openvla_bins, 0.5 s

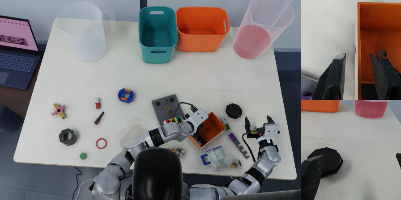R 441 77 946, -3 -82 57, 100 -6 -4, 82. L 209 91 973, 59 -14 79, 60 73 -31, 28. Camera 990, 1 -41 -91

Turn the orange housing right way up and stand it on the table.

128 128 128 128 128 128 255 129 128 130 127 129 127 0
